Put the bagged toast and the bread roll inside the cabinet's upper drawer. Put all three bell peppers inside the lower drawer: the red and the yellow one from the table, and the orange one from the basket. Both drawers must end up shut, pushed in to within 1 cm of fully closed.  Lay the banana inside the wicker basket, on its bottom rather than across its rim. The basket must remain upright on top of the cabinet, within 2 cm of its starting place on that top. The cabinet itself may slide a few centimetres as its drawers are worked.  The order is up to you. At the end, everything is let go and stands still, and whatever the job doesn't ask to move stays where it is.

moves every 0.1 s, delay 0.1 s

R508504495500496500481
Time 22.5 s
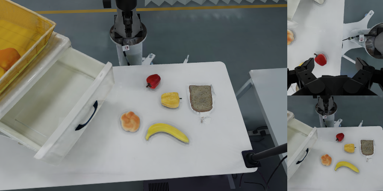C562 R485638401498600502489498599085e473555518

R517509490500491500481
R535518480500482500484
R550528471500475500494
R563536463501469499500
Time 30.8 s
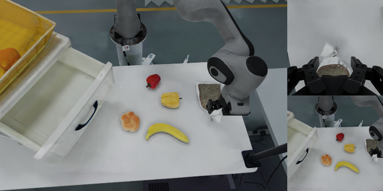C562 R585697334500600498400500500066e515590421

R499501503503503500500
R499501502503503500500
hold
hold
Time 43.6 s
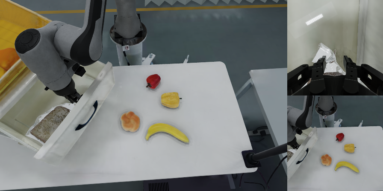C562 R434670333507600497588493454037e471560437

R499435500
R502418499501498502500
R507410499502497502500
R518411497503493502540
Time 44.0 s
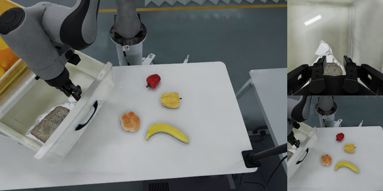C562 R435652332509599496589490456037e471557443

R527415495505489502540
R535422492506485503540
R539427488507482503536
R542435485507480503527
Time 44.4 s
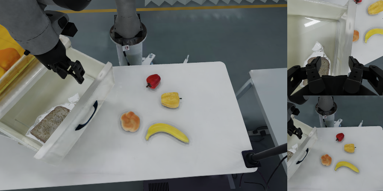C562 R446624333513599501593488466062e472555447

R542442482507480503518
R540464478507480504510
R540484475506481504500
R541516472506483504500
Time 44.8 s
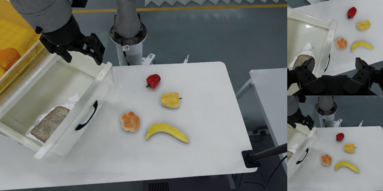C562 R461604332513599509598488484085e474557442

R542539471506484504500
R538562473505486504500
R535576475504488504500
R528585477502489504500
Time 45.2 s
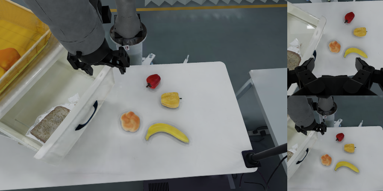C562 R476614327511598517599489499085e478562434

R523591481502490504500
R517593486502489504500
R513594490502487504500
R506595494502485504500
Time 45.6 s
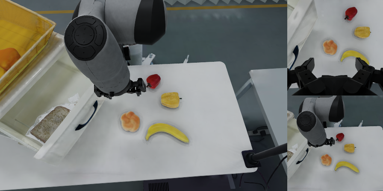C562 R486639323509597522599489508085e482568428

R502595498502483504500
R495594502503480504500
R490592505503478504500
R486580506503479504500
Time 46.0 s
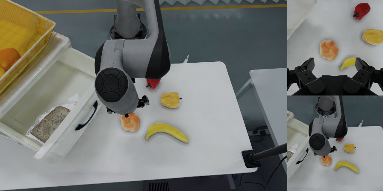C562 R488667324504596528597489523085e485573422

R484570507502480505500
R485552504501484504500
R488538502500487504500
R491522498499491503500
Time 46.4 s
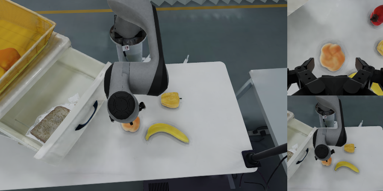C562 R485687328497594533592489539085e486579418

R494512496498494503500
R495507494498496502500
R495506494497496502500
R496506494497497502500
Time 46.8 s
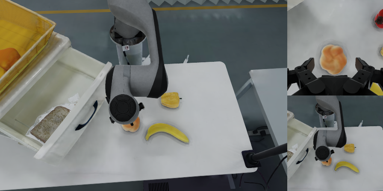C562 R484689329496594534590489542085e486580417

R496506494497497503500
R497506496498498502500
R498506498
R498504499
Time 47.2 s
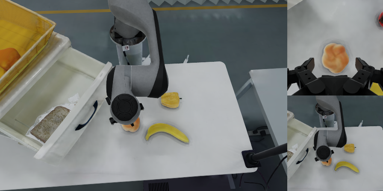C562 R483690327494595531589491544085e486580417

R499503500
hold
hold
hold
